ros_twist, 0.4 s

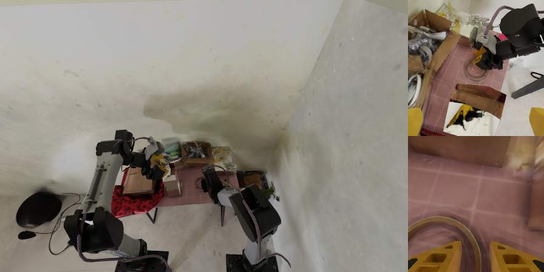R 374 -39 19, 68 24 -70, 32 -95 -1, 22. L 315 153 266, 26 -73 -63, -89 -44 14, 88. Camera -78 -51 879, 67 4 -74, 4 -100 -2

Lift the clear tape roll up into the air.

right_twist: {linear: {x: 0.006, y: 0.004, z: 0.015}, angular: {x: 0.02, y: -0.03, z: 0.00}}
right_gripper: {position: 0.018}
left_twist: {linear: {x: 0.000, y: 0.000, z: 0.000}, angular: {x: 0.00, y: 0.00, z: 0.00}}
left_gripper: {position: 0.087}
